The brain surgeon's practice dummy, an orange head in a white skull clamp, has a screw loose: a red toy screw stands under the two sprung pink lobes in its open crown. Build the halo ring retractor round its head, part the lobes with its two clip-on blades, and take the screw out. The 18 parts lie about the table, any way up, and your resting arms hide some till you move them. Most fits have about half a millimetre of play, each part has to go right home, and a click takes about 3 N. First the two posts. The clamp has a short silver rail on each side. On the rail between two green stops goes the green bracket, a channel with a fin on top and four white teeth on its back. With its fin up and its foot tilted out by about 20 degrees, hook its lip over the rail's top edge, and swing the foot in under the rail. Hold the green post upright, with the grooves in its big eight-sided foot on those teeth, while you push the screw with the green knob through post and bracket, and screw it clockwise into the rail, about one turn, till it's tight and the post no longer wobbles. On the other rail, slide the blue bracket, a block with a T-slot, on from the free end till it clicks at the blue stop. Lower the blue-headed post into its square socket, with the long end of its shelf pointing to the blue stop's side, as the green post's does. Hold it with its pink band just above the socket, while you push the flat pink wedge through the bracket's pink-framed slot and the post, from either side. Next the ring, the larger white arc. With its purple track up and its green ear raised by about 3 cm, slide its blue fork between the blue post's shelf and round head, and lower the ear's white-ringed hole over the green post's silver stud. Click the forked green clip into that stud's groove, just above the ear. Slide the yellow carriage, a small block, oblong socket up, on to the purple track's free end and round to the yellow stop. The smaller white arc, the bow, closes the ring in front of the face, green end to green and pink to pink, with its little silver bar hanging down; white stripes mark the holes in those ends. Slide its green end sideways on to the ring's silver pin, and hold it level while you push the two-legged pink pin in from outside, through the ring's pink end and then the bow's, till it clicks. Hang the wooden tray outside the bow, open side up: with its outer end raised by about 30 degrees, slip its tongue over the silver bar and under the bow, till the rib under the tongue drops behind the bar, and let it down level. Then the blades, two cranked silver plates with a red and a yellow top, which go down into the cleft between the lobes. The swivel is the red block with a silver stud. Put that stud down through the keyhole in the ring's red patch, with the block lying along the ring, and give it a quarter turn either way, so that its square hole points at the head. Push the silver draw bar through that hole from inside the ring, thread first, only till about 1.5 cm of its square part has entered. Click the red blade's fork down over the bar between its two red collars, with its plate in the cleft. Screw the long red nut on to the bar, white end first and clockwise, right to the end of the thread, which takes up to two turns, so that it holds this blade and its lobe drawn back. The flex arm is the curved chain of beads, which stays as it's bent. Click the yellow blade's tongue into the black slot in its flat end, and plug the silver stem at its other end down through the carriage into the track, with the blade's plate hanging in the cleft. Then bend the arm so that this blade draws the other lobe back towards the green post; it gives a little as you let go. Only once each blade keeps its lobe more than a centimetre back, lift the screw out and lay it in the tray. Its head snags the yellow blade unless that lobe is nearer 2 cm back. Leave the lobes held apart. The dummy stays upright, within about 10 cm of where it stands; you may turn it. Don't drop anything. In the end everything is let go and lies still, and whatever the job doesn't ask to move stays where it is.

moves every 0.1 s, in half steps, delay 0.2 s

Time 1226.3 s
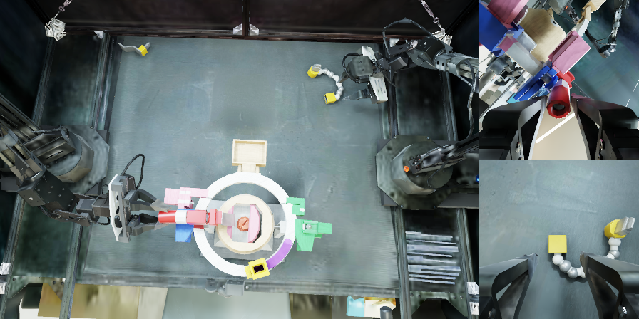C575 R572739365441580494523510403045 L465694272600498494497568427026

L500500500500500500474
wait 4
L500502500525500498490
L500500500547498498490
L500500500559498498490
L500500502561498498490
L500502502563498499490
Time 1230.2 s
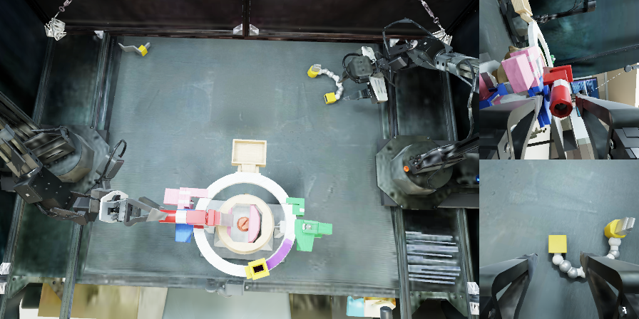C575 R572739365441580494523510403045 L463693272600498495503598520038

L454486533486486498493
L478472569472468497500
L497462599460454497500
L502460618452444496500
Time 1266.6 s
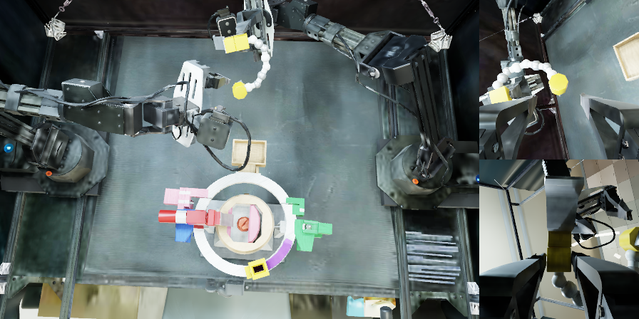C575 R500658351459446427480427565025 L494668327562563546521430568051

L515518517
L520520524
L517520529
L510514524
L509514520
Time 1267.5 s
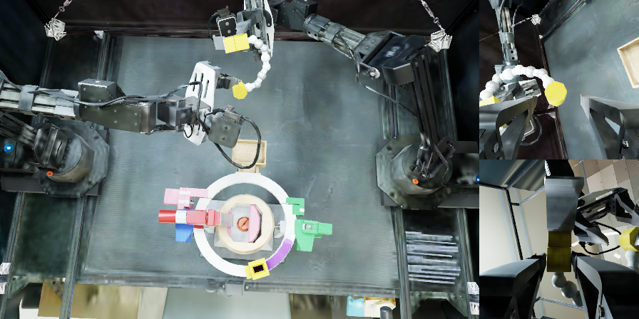C575 R500658351459446427480427565025 L499673329563563545522430568051

L509510520
L503508517
L500504514
L498500510
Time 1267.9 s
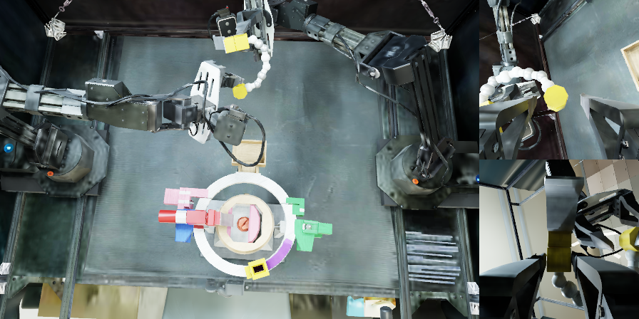C575 R500658351459446427480427565025 L501675331563563545522430568051

L498500510
L498500512
L498498512
L498498512
L498498512
L498498512
L498498512
L498498510
L499498504
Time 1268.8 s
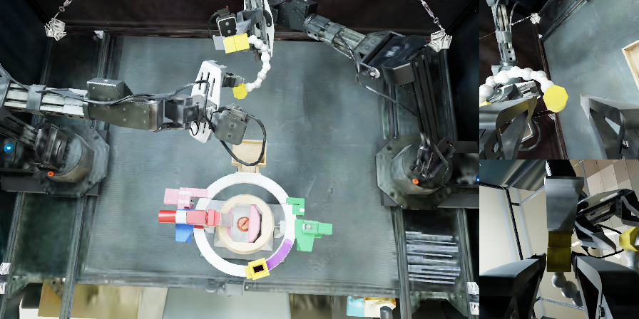C575 R500658351459446427480427565025 L501675331563563545522430568051

hold
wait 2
L500496502500500502492
L500494502500500502493
L502494502498500500487
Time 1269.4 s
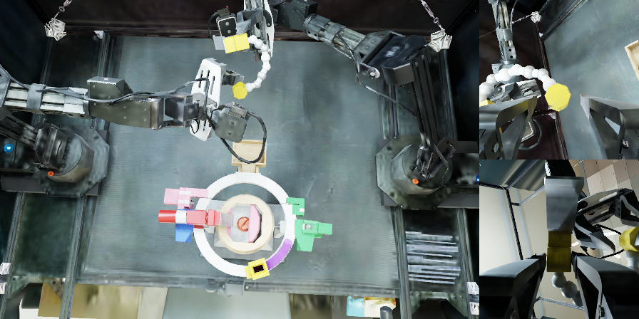C575 R500658351459446427480427565025 L501675332562564545522430568048

L502490500498500498491
L504490501500500498495
L504490499
L504490499
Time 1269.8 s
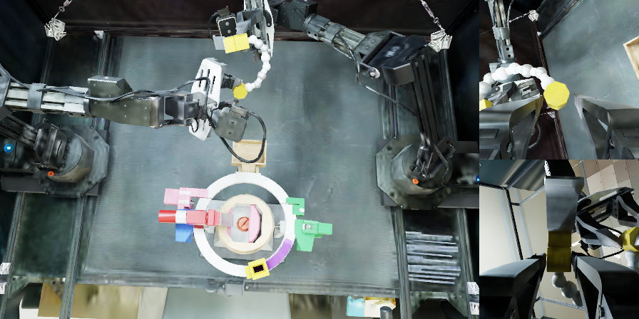C575 R500658351459446427480427565025 L500676333561565545523430568036

L502490498
L502490498501500496463
L502492498500500498463
L502494498498500498470
L502494498498500498471
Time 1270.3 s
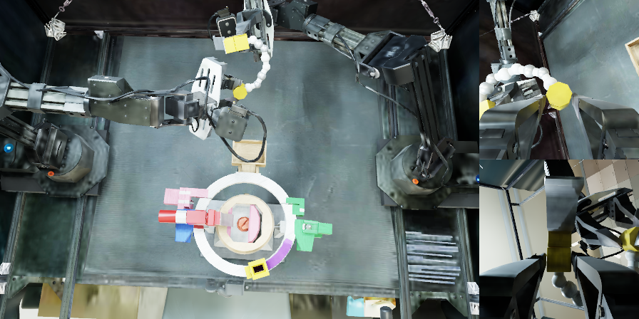C575 R500658351459446427480427565025 L501675333562564546523430568030

L502494498498500498471
L502494498
L502494498
L500496498
L502496498
L500496498
L500496498
L500496498
L500496498
L500496498
L500496498
L500496498
L500496498
L500496498
L500496498
L500496498
L500496498
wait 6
R500500502500500500517
R500502500500500500517
R500500500500500500515
hold
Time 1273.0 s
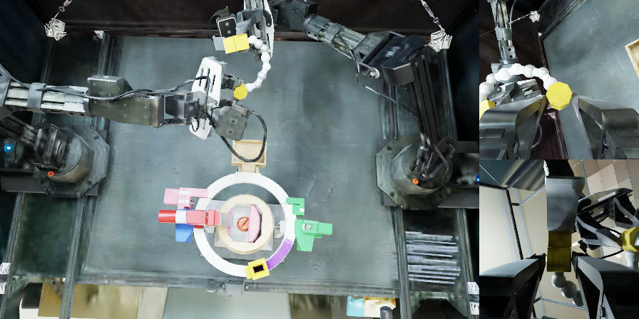C575 R500658351459446427480427565039 L501675333562564545522431569030

hold
hold
hold
hold
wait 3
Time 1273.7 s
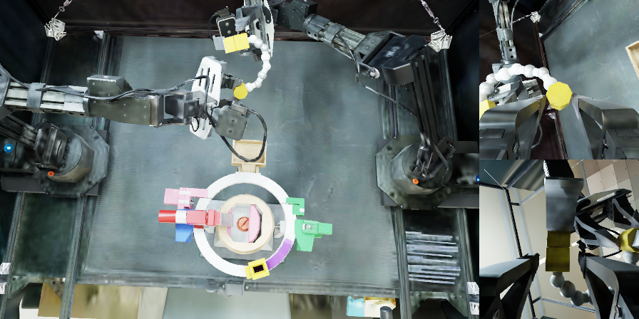C575 R500658351459446427480427565041 L501675333562564545522430568030

R501504504
R503506507
R514520527
R524532547
R551532555512506502507
R572530555523508506507
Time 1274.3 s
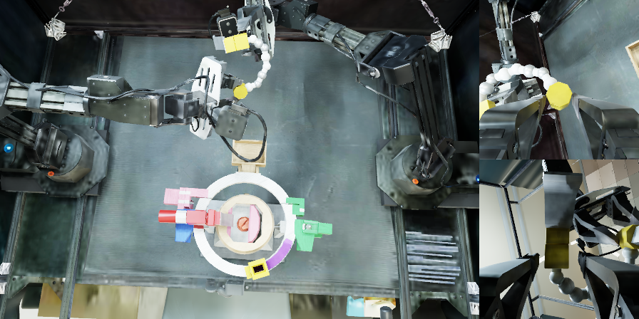C575 R503658352460446426480426564041 L501675333562564545522430568030

R586508521542510517500
R594484486553510525500
R583470441559502534500 L509502483496502499490
R571472417561496537500 L516502468490504498490
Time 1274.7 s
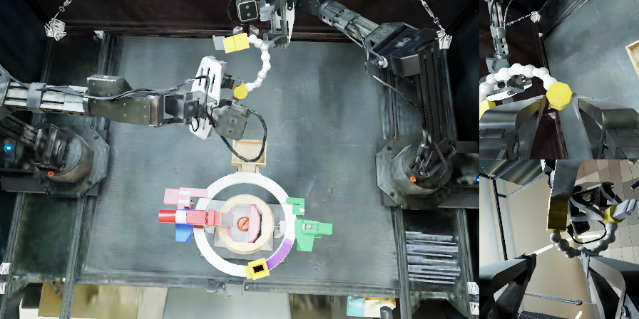C575 R517660358460460418491412547048 L501675333562564545522430568030

R549480403560492539500 L530502430479508494490
R534484398560492541500 L545504400470510495490
R522492396558488542500 L553508365462512496490
R519496398555486544500 L555506347458514495490
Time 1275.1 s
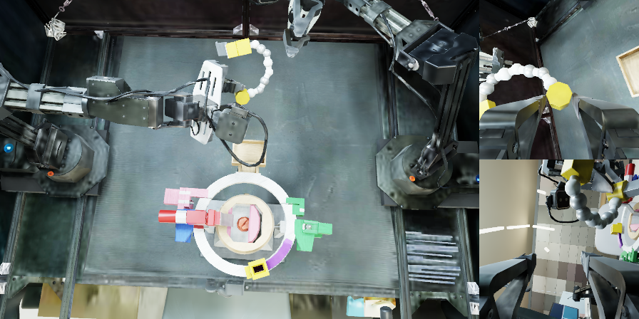C575 R528653342469485406516402510048 L504674324565566537522436574030

R520502406553482544500 L546506337456516497490
R523504415553482544500 L542504337456516499490
R523510425549478545500 L532502337457516501490
R526512429547476545500 L524500336457516503490
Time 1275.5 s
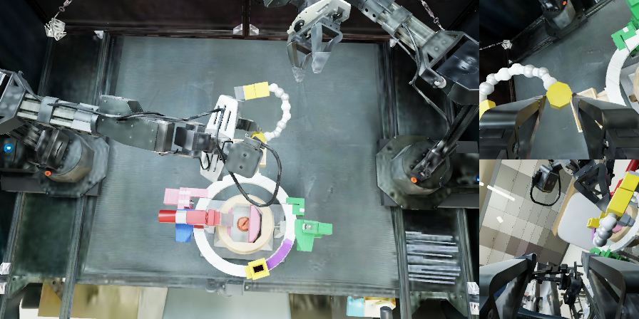C575 R532651327478509403542411482048 L511673302569570517527453584030

R522524431548472541500 L512496332457518505490
R518532430548470539500 L506494333457518505490
R508554420549464535500 L498492333458518507490
R500572415552462531500 L492490332458518507490
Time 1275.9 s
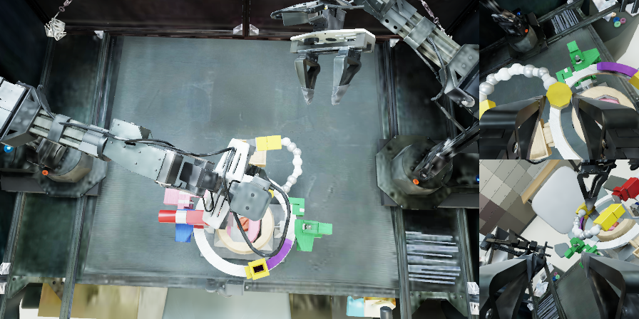C575 R538652314486535407570437466048 L514672274569572493535475590030

R498582418550458529500 L487498362466516506490
R500582427548456526500 L486508390475514506490
R504580442546452526500 L495524436485508504490
R507574448546452526500 L501536468491504503490
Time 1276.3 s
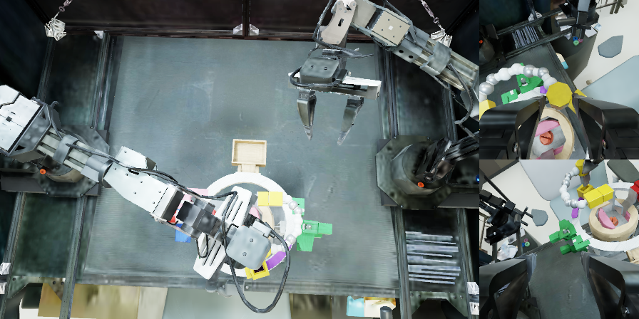C575 R540660299496561421590468471048 L511671249564571471545496589030

R507570459544450528500 L504540487
R506566463542448527500 L501540492
R505560470540448527500 L501528494
R504556474540448527500 L501518496
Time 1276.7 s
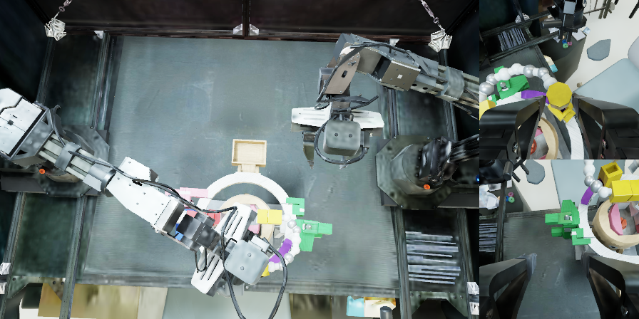C575 R542671289502583444600497499048 L511674244563570466547500588030

R504550478540446527500 L501512496
R501544480540444527500 L499514496
R499540482540444527500 L499514496
R495536483538444527500 L501512496
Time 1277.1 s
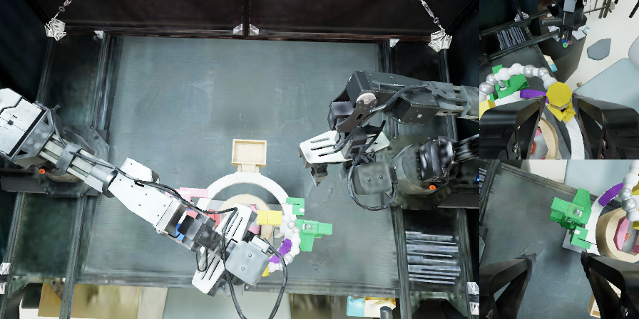C575 R544675286498593463595514529048 L511675243563570466547500588030

R493530483538444527500 L500510498
R491526484538442525500 L500510498
R491520482538442525500 L501510496
R489518482538442527500 L501510496
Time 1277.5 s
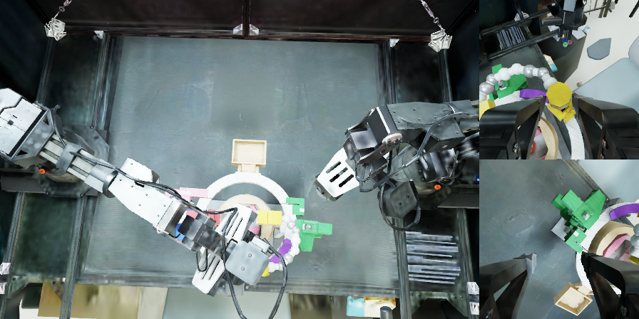C575 R545677283486598484570522568048 L511676243563570466547500588030

R488512478538442527500 L501510496
R484508475538440527500 L501510496
R484506475538444525500 L501510496
R484506475537450522500 L500510498
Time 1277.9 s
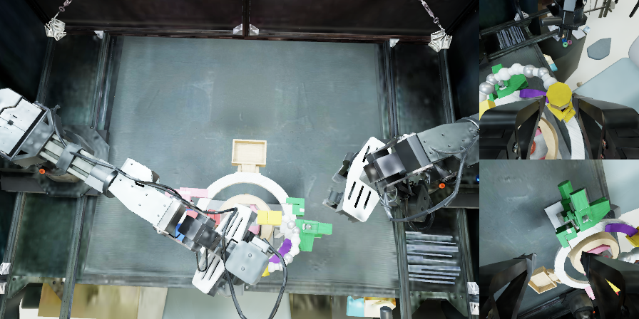C575 R544675280471596494541517590048 L511676243563570466547501588030

R485510479528462517500 L500510498
R487514484521474510500 L500510498
R488520490514486502500 L500506498
R489524492511494498500 L500508498
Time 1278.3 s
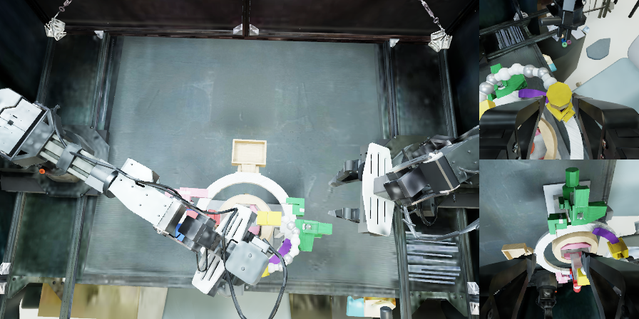C575 R543671276456590499511506599048 L511676243563570466547501588030

R489528492509498495500 L500508498
R489526492507498495500 L500508498
R491526492507498495500 L500508498
R489526494505498493500 L500508498
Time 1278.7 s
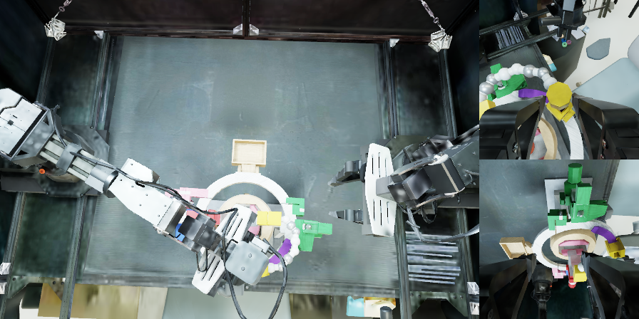C575 R543671276455589500508504600048 L511676243563570466547501588030

R489528492507498493500 L500504498
R489528492507500493500 L500504498
R489528494507500495500
R489526494505500495500
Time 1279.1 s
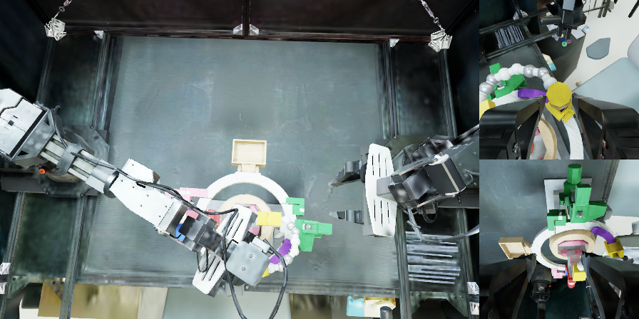C575 R543671276455589500508504600048 L511676243562570466547501588030

R489528492505500493500
R489526492505500493500
R489528494507500493500
R489528494505500493500
R487528492505500495500
R489528494505500493500
R489526494505500493500
R489526494507500493500
R489528496507500495500
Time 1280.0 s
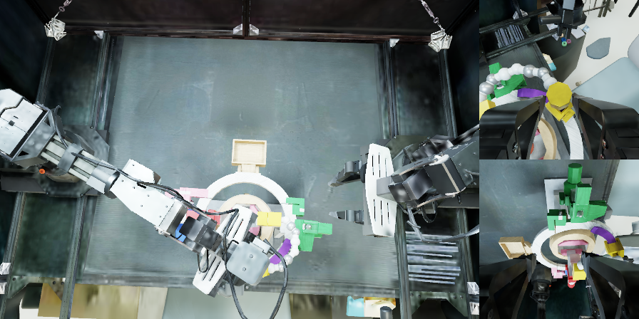C575 R543671276455589500508504600048 L511677243562570466547501588030

R487526494505500495500
R487526494505500495500
R489526494507500493500
R489526494507500493500
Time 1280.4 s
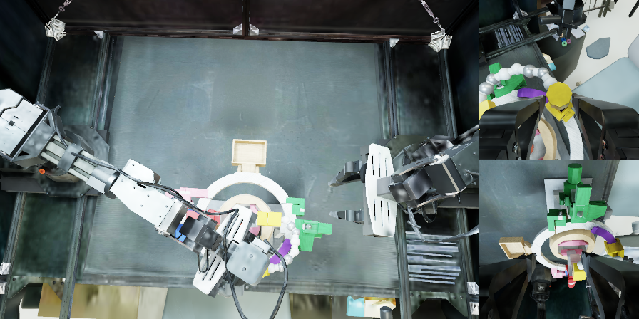C575 R543671276454589500508504600048 L511677243562570466547501588030

R489528494505500493500
R487528492505500493500
R487526494507500495500
R487526494507500495500 L500504502
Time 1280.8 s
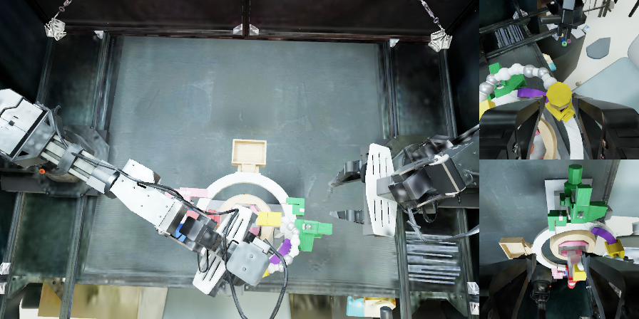C575 R543671276455589500508504600048 L511677243562570466547501588030

R487526492505500495500 L500510502
R489528492505500493500 L500512502502500500490
R487526492505500493500 L498512500
R489526494505500493500 L500512498
R487528494507500493500 L500514500
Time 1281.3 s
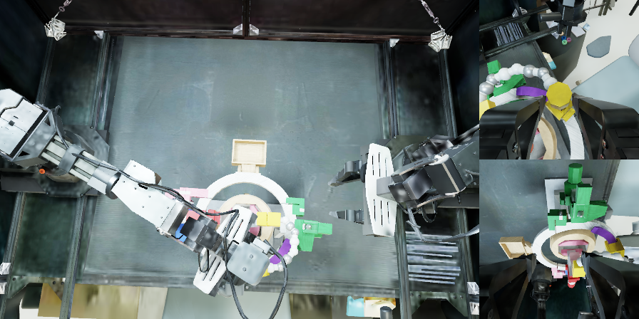C575 R543671276454589500508504600048 L511679243562571466547501588030

R487528494507500493500 L500506500
R487528494507500493500 L500506498
R487526494505500495500 L500508500
R487526494505500495500 L500506500
